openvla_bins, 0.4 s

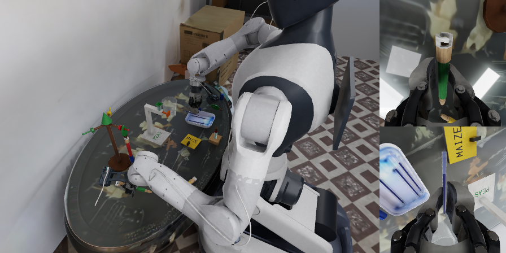R 27 -74 1274, -6 93 37, -65 24 -72, 3. L -259 245 989, -45 43 79, 11 -85 52, 15. Camera 958, 0 -72 -69

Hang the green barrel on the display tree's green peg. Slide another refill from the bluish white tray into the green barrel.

111 127 85 82 160 149 0 155 93 140 148 118 182 0
